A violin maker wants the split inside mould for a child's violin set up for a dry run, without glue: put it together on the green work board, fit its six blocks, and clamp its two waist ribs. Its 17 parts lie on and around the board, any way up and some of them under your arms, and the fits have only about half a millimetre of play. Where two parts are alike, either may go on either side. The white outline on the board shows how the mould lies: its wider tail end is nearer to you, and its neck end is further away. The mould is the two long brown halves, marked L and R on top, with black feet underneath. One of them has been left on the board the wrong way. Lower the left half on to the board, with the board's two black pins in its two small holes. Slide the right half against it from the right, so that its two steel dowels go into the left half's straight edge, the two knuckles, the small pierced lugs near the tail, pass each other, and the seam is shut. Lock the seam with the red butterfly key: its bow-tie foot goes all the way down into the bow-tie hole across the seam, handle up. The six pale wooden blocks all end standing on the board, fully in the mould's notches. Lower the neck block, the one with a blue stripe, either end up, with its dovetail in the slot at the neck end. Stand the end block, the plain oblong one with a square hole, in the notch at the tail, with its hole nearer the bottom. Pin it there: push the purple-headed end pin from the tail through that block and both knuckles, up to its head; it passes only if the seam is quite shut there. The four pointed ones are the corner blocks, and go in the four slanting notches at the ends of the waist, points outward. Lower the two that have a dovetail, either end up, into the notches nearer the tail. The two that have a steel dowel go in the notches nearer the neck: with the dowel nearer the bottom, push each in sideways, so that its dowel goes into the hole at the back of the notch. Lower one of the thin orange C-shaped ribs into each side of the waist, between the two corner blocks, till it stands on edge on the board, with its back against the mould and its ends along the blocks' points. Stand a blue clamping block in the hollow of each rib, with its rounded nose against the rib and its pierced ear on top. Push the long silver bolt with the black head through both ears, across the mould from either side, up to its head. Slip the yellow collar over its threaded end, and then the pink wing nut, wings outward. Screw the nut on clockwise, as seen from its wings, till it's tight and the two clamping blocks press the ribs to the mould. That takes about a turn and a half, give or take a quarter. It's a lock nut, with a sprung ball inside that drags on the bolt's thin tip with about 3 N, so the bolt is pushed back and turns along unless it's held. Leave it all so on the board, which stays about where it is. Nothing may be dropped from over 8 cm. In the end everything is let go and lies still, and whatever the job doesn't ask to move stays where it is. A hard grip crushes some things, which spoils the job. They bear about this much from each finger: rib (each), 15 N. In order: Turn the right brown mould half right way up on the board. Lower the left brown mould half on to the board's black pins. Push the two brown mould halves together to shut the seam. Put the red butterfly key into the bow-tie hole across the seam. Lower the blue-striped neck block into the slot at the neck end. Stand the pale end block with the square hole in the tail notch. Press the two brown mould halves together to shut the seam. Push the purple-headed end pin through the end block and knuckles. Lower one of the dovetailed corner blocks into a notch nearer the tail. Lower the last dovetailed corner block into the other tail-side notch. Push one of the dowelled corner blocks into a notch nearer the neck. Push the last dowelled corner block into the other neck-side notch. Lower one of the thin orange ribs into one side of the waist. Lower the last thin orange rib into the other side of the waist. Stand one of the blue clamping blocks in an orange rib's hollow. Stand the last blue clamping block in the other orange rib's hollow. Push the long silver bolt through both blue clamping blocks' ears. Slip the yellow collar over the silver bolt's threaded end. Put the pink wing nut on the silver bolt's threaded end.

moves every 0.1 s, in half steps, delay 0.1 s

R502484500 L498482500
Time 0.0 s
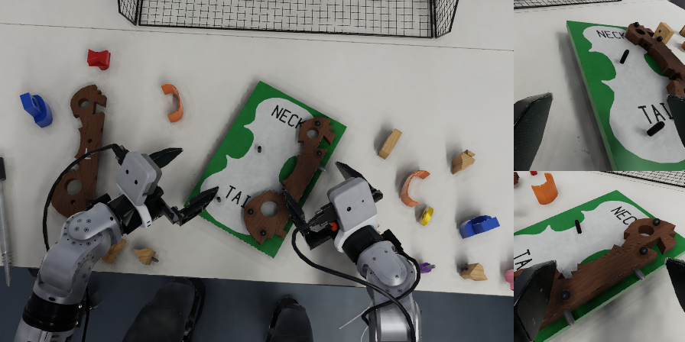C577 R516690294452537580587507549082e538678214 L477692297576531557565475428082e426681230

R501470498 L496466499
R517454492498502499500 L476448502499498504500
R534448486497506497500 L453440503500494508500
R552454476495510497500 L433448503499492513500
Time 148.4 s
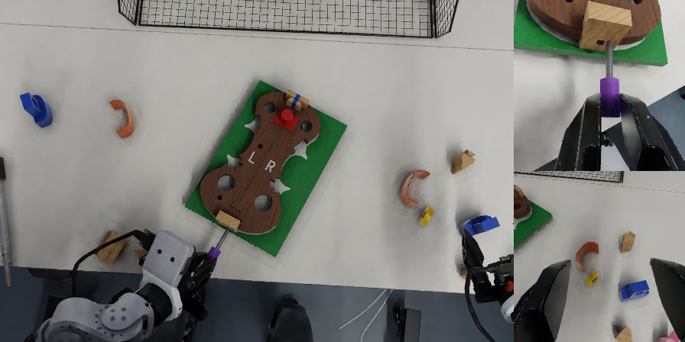C577 R568666273489550586599501512060e554614203 L481694266553567552583473451013e422679224

L491512504497496505490
L491512504497496505490
L493512504
L495512503
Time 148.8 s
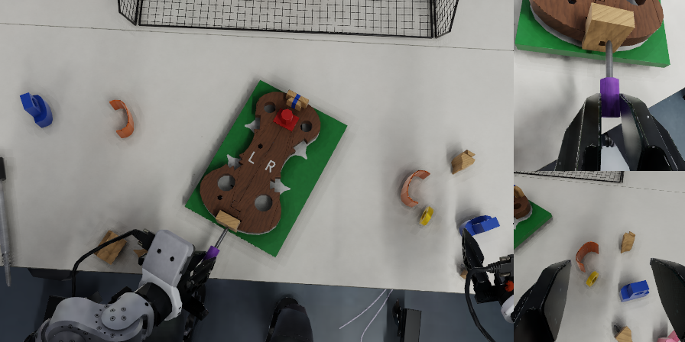C577 R568666273489550586599501512060e554614203 L481694266552567553583474452013e422679224

L495512503
L494510501
L496510501
L496508501
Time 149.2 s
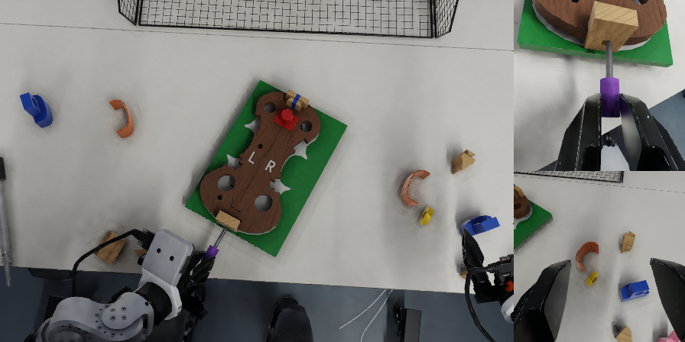C577 R568666273489550586599501512060e554614203 L480695266551568553584474452013e422679224

L498506500
hold
hold
hold
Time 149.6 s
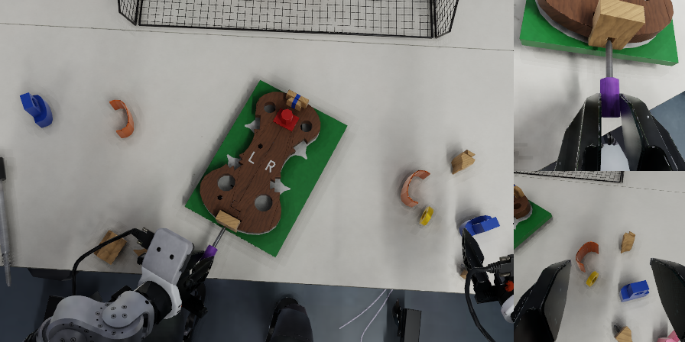C577 R568666273489550586599501512060e554614203 L480696266550569552584474453013e423679224

hold
L500500502
L501500504
L504500507
L504500509
L507500511
L509500510
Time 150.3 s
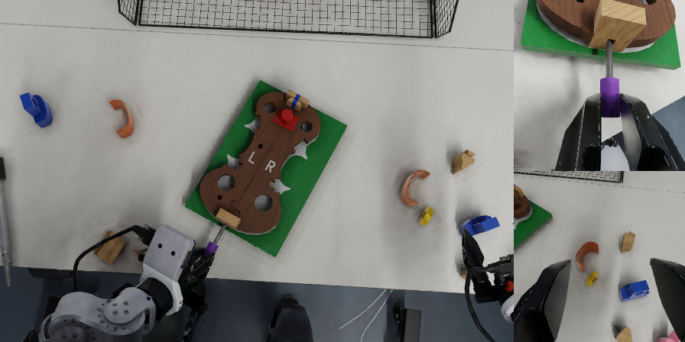C577 R568666273489550586599501512060e554614203 L480696268550569552584475453013e423680225

L506500507
hold
hold
hold
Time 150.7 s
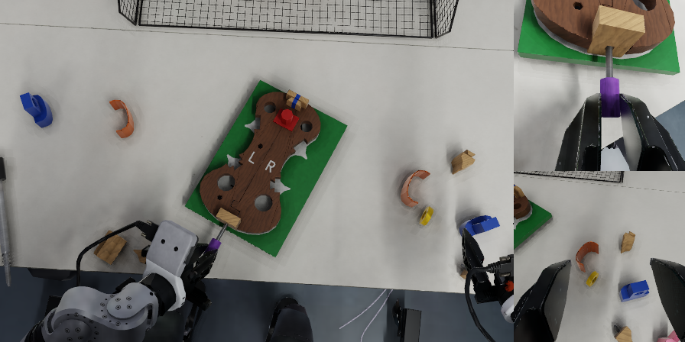C577 R568666273489550586599501512060e554614203 L481696269550569552584474453013e424680227

L503500505
L505500511
L504500509
L504500509
L507500511
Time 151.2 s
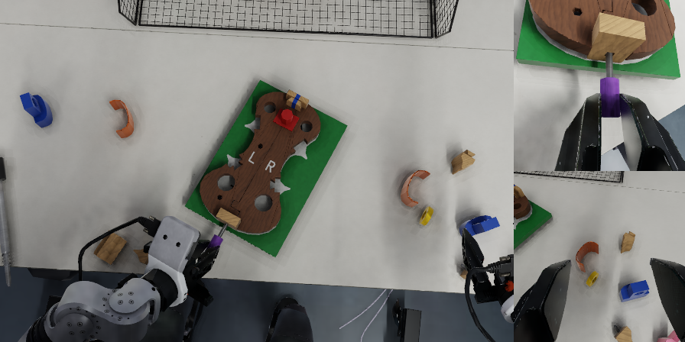C577 R568666273489550586599501512060e554614203 L482696270551569552584474453013e424680229

L506500509
L507500511
L507500513
L506500509
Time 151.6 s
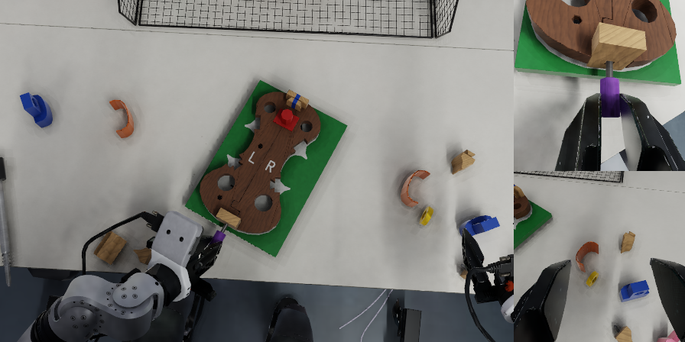C577 R568666273489550586599501512060e554614203 L483696272551569552584474453013e425681231

L504500509
L507500511
L507500511
L504500509
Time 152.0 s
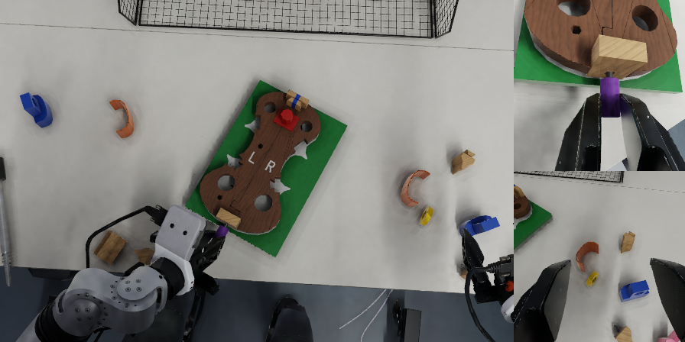C577 R568666273489550586599501512060e554614203 L484696274551569552584474453013e426681233

L504498507
L503498505
L501498504
hold
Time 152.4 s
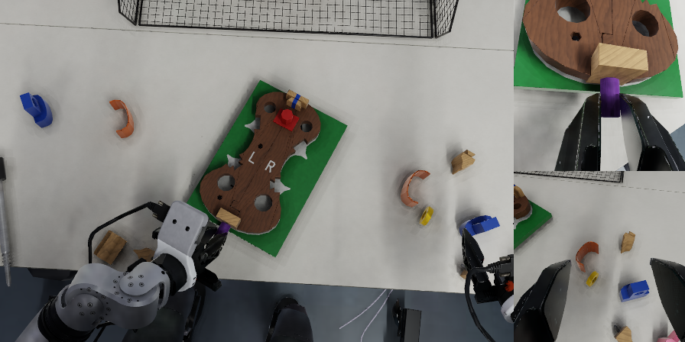C577 R568666273489550586599501512060e554614203 L485696275551569552584474453013e427681234

L501498504
hold
hold
L500500500
hold
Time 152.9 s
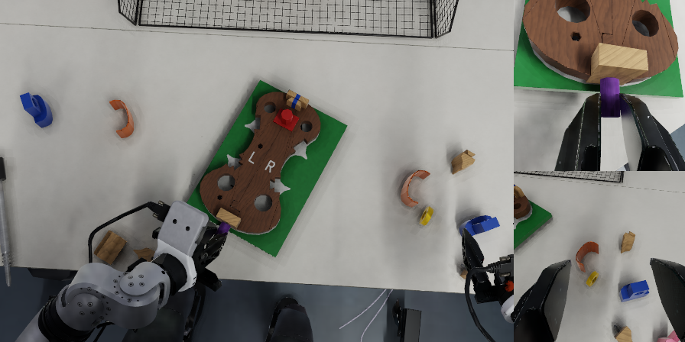C577 R568666273489550586599501512060e554614203 L485696275550569552584474453013e427681234

hold
hold
L500500500500500500523
L500500500500500500523
L500500500500500500518
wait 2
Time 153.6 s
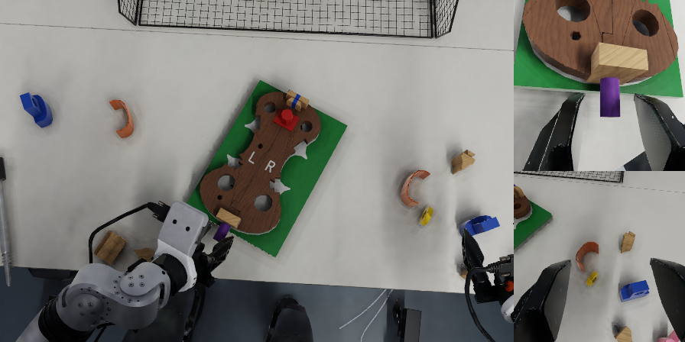C577 R568666273489550586599501512060e554614203 L485696275550569552584474453035e427681234

hold
hold
R504514518495514503480 L491484496
R509528537491526504480 L481470490
R510538551487534505488 L464452494502502500500
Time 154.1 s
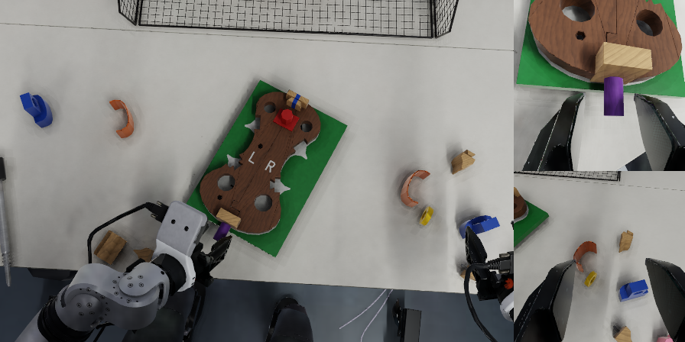C577 R568669275494552585600502506042e555617204 L483694274549570552585475453035e425680234

R511536555486538503500 L449442504506502499500
R511518539492526500500 L463456507
R512514532494522499500 L460464515507502496524e442450505
R514512532494522499500 L451468528508502498524e437440494
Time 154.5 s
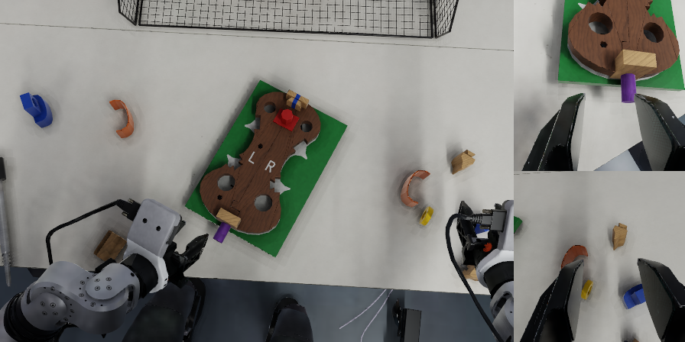C577 R570675281508558581599503488040e559625207 L476687275550568553584477451045e417674236

R505520540492524502500 L435464540513500501514
R511518537492526500500 L439458545516498496500
R511518537492526500500 L433460546516498498500
R513518536492526502500 L426462552517498502500e470458476
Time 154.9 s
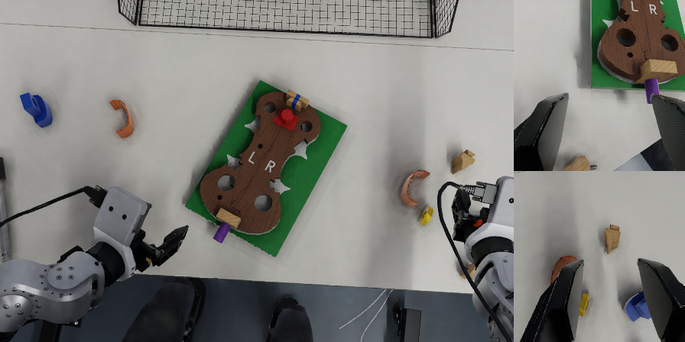C577 R571681288518563576596503474040e561632212 L465683280550565557584480449059e409665233

R508508525496518501500 L446470541513498503500e476464487
R510508524496518501500 L444470542513498503500
R509508531496520499500 L441466545515498501500
R503516540494524501500 L422464551517496504500
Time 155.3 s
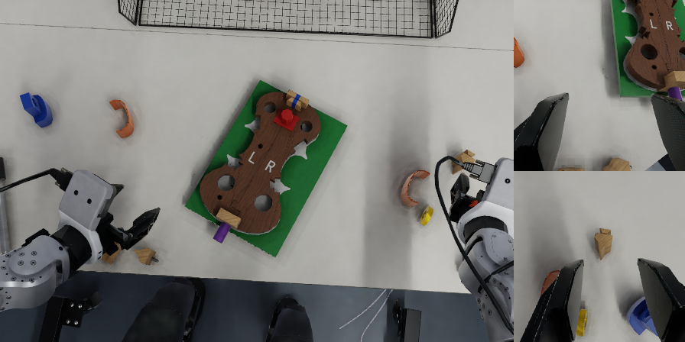C577 R572684293527566571593503462040e561639218 L456679286551562560583484447059e405661230

R507512523494518501500e491538533 L443472536514496505500
R507510523494518501500e487538534 L441472536514494505500
R512502532498518499500 L435470540513496503500
R512504542496522499500 L419464550515496505500
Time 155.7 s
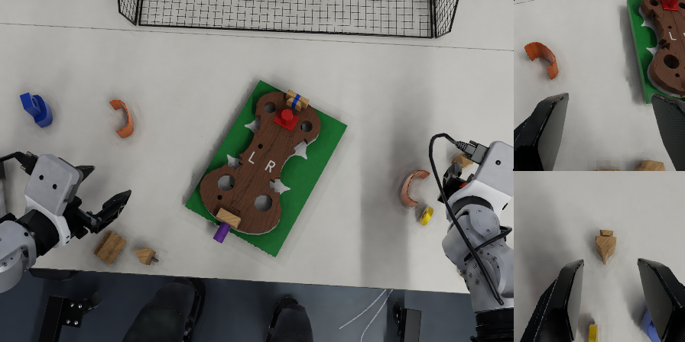C577 R572689296533570563588503452040e559645224 L448675290550559563583488446059e405660229

R511500528498516499500 L439470539514496505500
R507496513499508496500 L441466538515496505500
R503490505e495516503 L441466538515498503500
R496486509e494518501 L434464542515496505500
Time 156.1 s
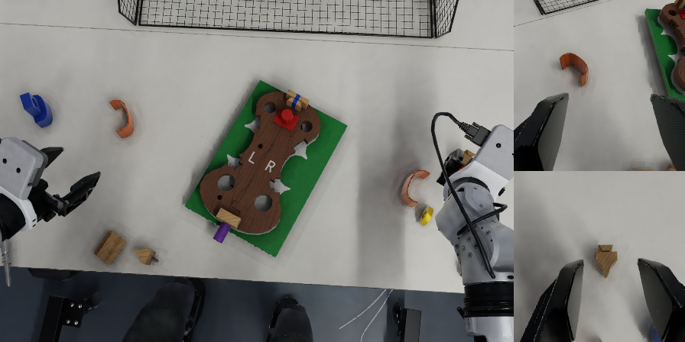C577 R575691299539572558583501444040e557648230 L439672296549556566583492445059e403657229

R494482512504496499500 L445466537515496503500
R501474512505498497500 L454468531513498503500
R496488509 L459472526511498504500
R495494505 L462472523511498504500
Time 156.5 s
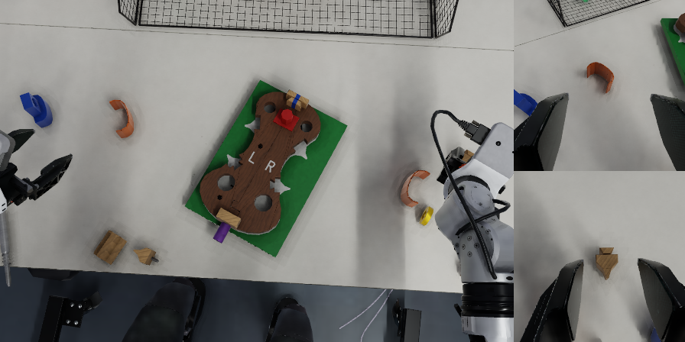C577 R574690300539571559583500444040e556649230 L430669301548553570584496445059e402654229

R497496503 L470476519511498502500
L473476517509498502500
Re494518499 L477478516509498502500
R500504498e494518501 L477478516507498503500
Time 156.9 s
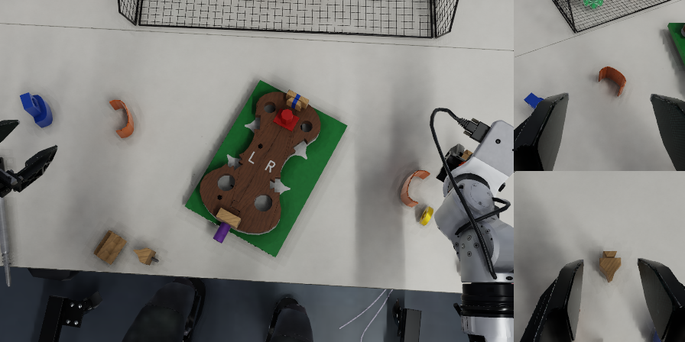C577 R574689300539570560584501445040e556650230 L427667303548552571584497445059e402652229

L479478515507498503500
R506494499 L480480513507498503500
L486482509507498503500
L490484509507498503500
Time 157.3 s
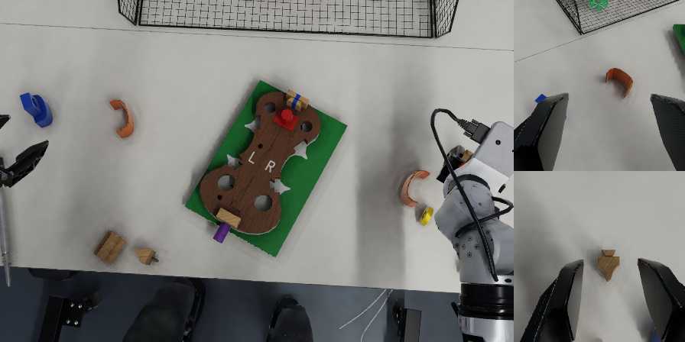C577 R574689300539570559583500445040e556652230 L424667304548551572584498446059e401651230

L491484506
L493484506
L493486506
L493486506
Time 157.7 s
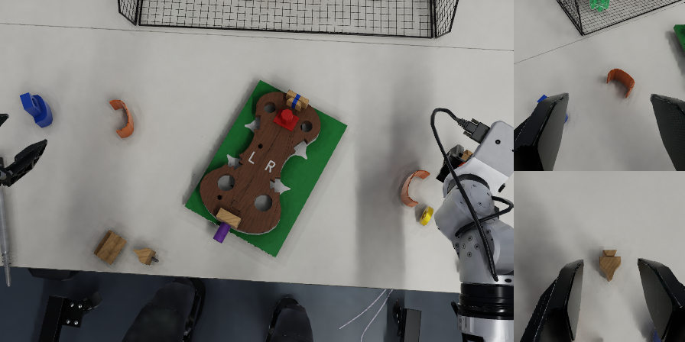C577 R574689300539570560583501445040e556652230 L424666304547551572584499446059e401651230

L493486506
L497490503
L499494502
hold
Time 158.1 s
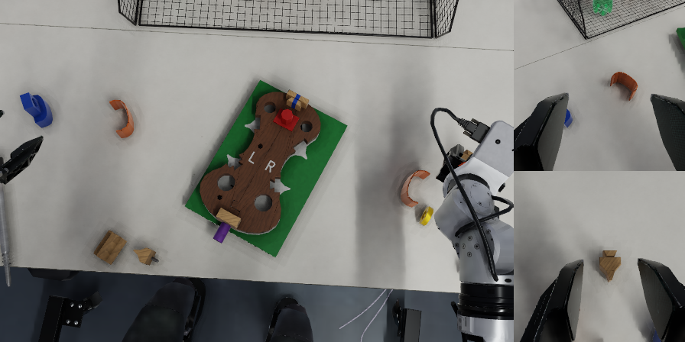C577 R574689300539570560584501445040e556652231 L423665305546550573584500446059e401651230

hold
hold
R505516505
R511528512
R516538515
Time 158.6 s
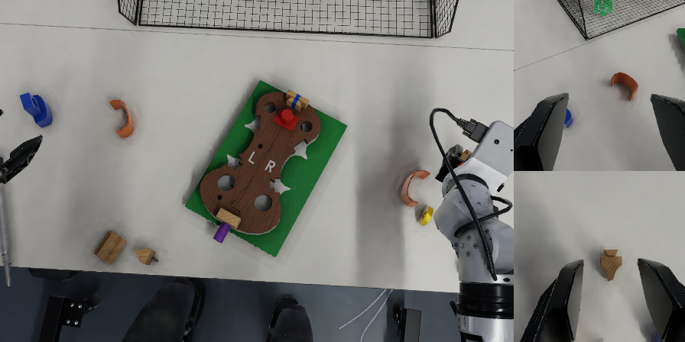C577 R574692301538571559584501445040e555652231 L423665305546550573584501446059e401651230

R518532516
R515522513
R513518511
R511514510
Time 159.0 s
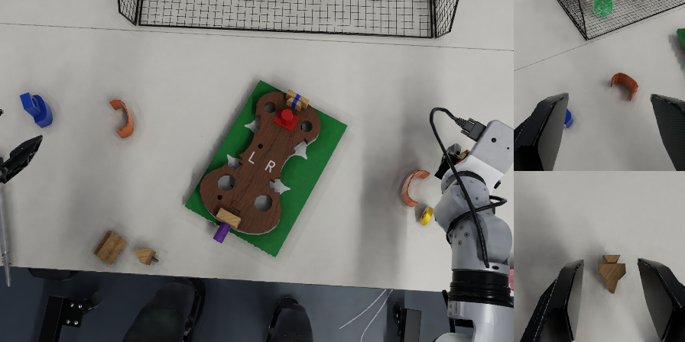C577 R576696303538571559583501445040e553654234 L423664305546550573584501446059e401651230

R509514510
R508510508
R506510509
R506510509
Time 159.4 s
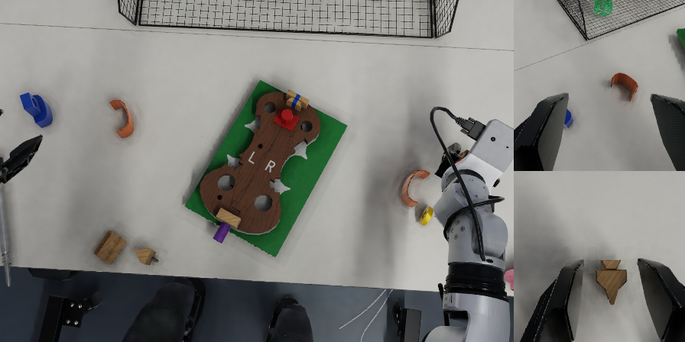C577 R577699304538571559583501445040e552654236 L423664305546550573584501446059e401651230

R506508509
R506502507502500500469
R503498503502500500469
R501496504501500498481
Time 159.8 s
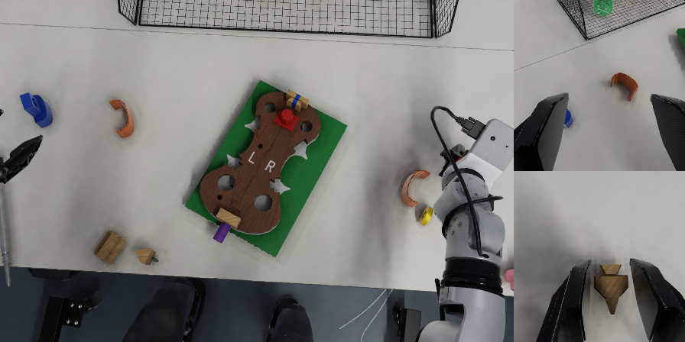C577 R578701305538571559583501444025e551655237 L423665305546550573584501446059e401651230

R501494504501500498489
R501496504500500498489
R499498502500498500489
hold
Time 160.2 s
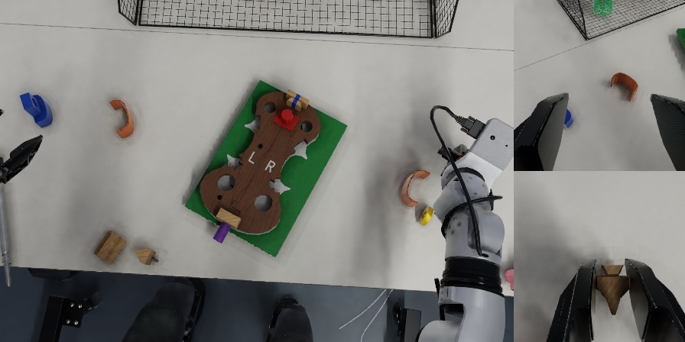C577 R578700305539571559583501444021e551654237 L423665305546550573584501446059e401651230

hold
hold
hold
R500482500
R500466498
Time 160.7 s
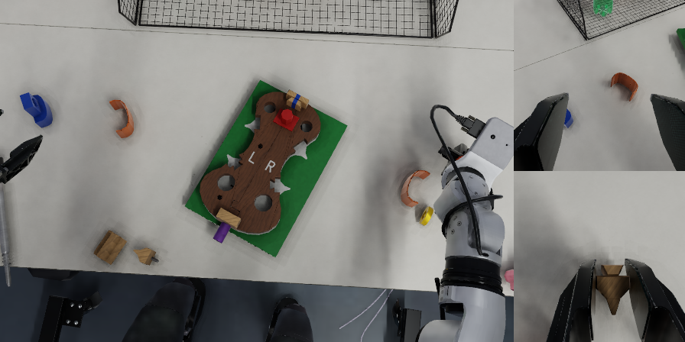C577 R578700305538571560583501445021e551654237 L423665305546550573584501446059e401651230

R487452497500494500490
R473444500502486501490
R455452500502470501490
R443466495499460502490
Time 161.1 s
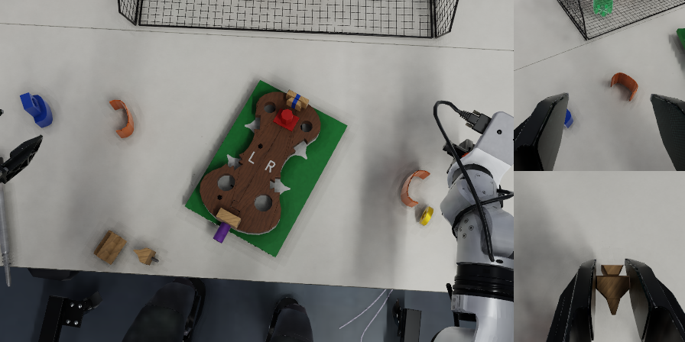C577 R576691305535570563587499451021e554651234 L423665305546550573584501446059e401651230

R435474493499454504490
R430478492499454504490
R432484489499454502490
R432484491499454502490
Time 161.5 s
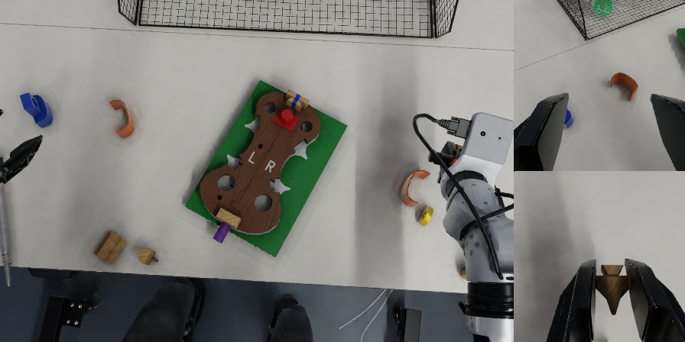C577 R565686303516570569597500477021e557647230 L423665305546550573584501446059e401651230

R436484490500454500490
R440486489500456500490
R440484491500456500490
R440488489500456500490
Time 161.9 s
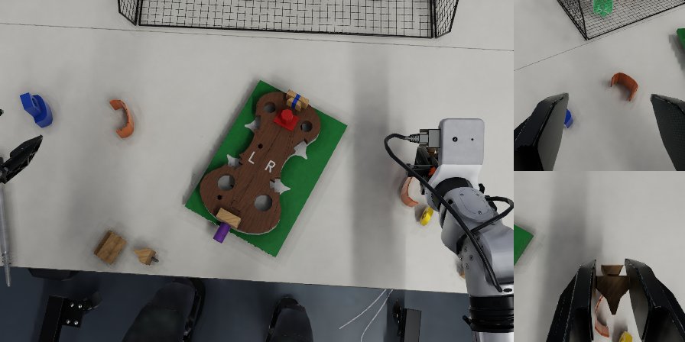C577 R554684302496570571600502504021e559645228 L423665305546550573584501446059e401651230

R442486491500454498490
R442486491502454500490
R443486493502456500490
R443488493502456500490
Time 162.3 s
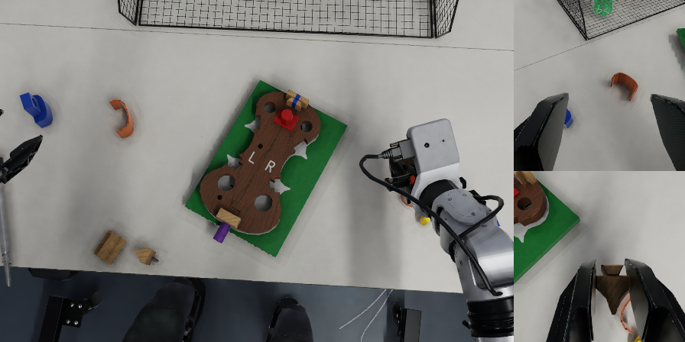C577 R545682300479571567596502528021e559643227 L423665305546550573584501446059e401651230

R441486495502456500490
R445490492502456500490
R443492493502456500490
R440494491502454500490
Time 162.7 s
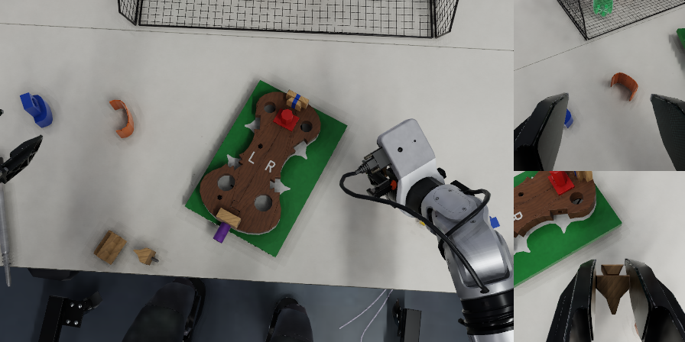C577 R534681298459571558583502556021e558641229 L423665305546550573584501446059e401651230

R439494494504454499490
R441498493502456500490
R441498493502456500490
R443498493502456500490
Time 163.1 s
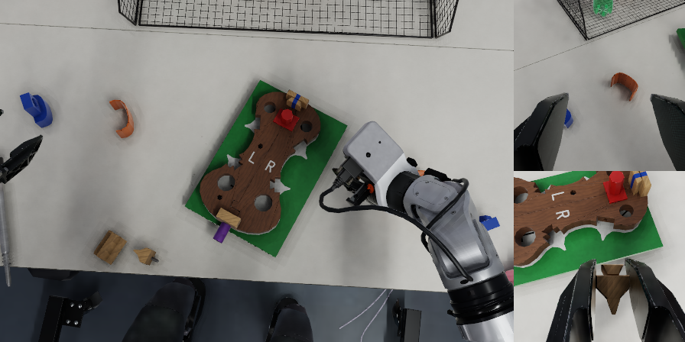C577 R522680296445571544564502577021e557642233 L423665305546550573584501446059e401651230

R445500492502456500490
R445502492502456501490
R445504494502456501490
R445504494502456501490
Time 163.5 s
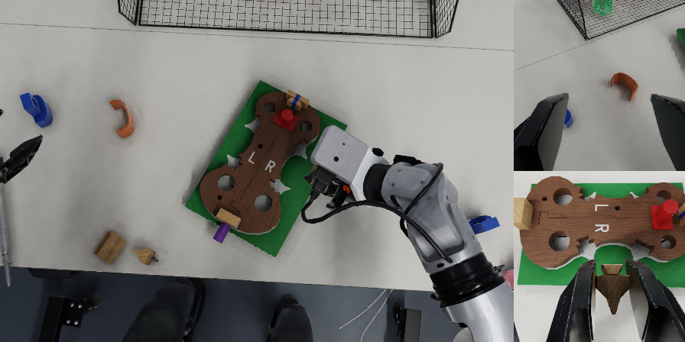C577 R512681294434570528541502591021e554642238 L423665305546550573584501446059e401651230

R465502498502472500490
R471504499502476500490
R471504499502476500490
R465504498502472501490
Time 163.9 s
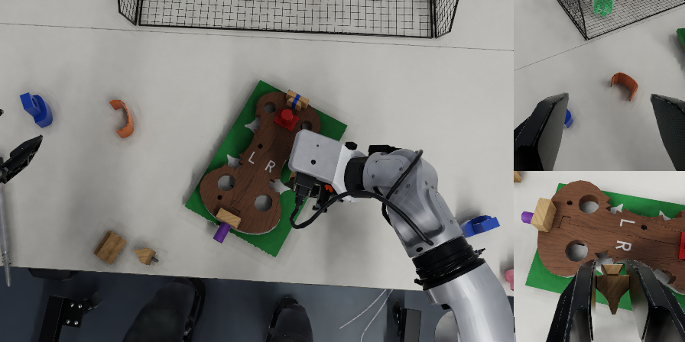C577 R506682292430570515523502597021e551644242 L423665305546550573584501446059e401651230

R480502501502482501490e485514514
R486504503502490501490
R487504505505494503490
R487506505503494503490
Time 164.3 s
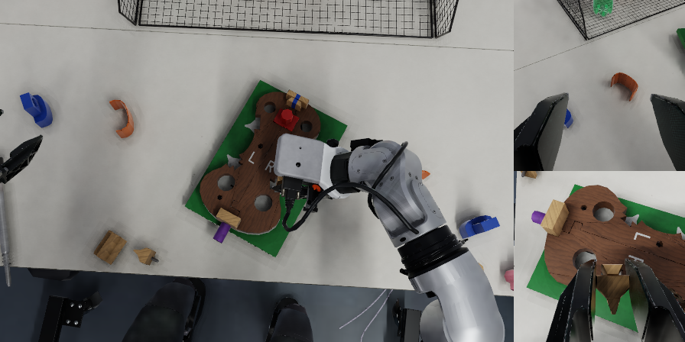C577 R503684292430571509515502599021e549645244 L423665305546550573584501446059e401651230

R486508503503492503490
R488510503500492502490
R488512501500492502490
R490508500
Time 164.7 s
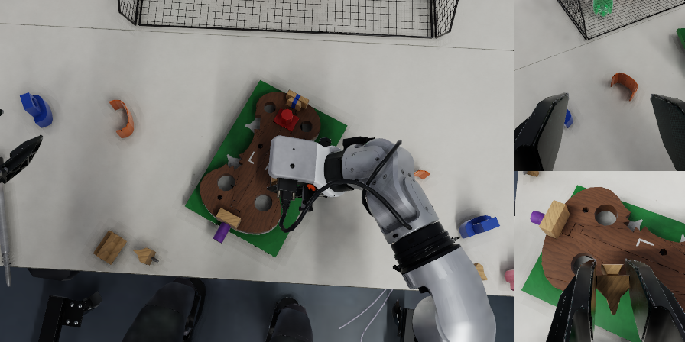C577 R501686292429570506509501600021e547647245 L423665305546550573584501446059e401651230

R494502501
R497500503
R497500503
R497500503
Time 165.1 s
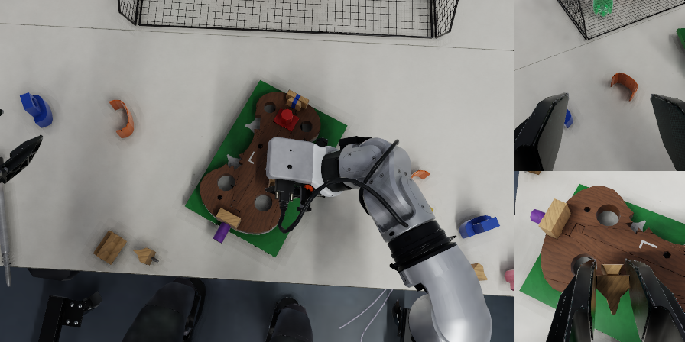C577 R501686292429570506508501600021e547647246 L423665305546550573584501446059e401651230

R496498501
R496498501
R497498503
R499498502
